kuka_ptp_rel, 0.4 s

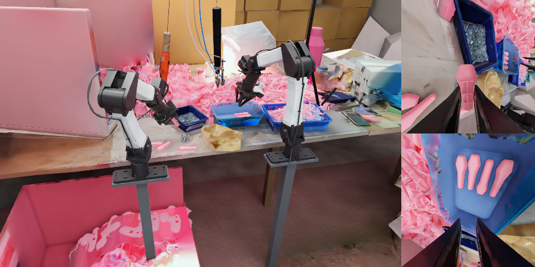R joints 14 94 68 -42 -8 94, 357 -195 111, 33 22 -92, -92 -16 -36, 28. L joints -25 65 32 -16 14 -46, 255 144 98, 47 -49 -74, 10 -79 60, 24. Camera -950 274 727, 85 -18 -50, -20 -98 0

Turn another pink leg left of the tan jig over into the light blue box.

R: PTP_REL {A1 7.50, A2 -20.21, A3 -34.55, A4 40.46, A5 -19.81, A6 4.36}
R: GRIP(27.2)
L: PTP_REL {A1 -6.37, A2 18.71, A3 -13.00, A4 45.02, A5 11.86, A6 -32.84}
L: GRIP(0.0)
